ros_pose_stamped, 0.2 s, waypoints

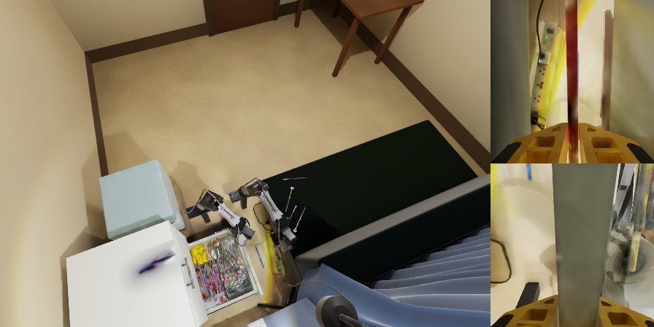R 257 29 182, -1 -5 -100, 0 -100 5, 19. L 428 228 288, 29 -19 -94, 0 -98 20, 6. Camera 609 -64 1914, -43 17 -89, 36 93 0
right_pose: {position: {x: 0.2566, y: 0.0290, z: 0.1822}, orientation: {x: 1.000, y: -0.001, z: -0.004, w: 0.023}}
right_gripper: {position: 0.0189}
left_pose: {position: {x: 0.4280, y: 0.2279, z: 0.2880}, orientation: {x: 0.984, y: 0.016, z: 0.144, w: 0.100}}
left_gripper: {position: 0.0058}

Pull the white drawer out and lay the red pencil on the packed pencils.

right_pose: {position: {x: 0.2560, y: 0.0619, z: 0.1822}, orientation: {x: 1.000, y: 0.002, z: -0.007, w: 0.004}}
right_gripper: {position: 0.0000}
left_pose: {position: {x: 0.4280, y: 0.2279, z: 0.2880}, orientation: {x: 0.984, y: 0.015, z: 0.144, w: 0.099}}
left_gripper: {position: 0.0000}
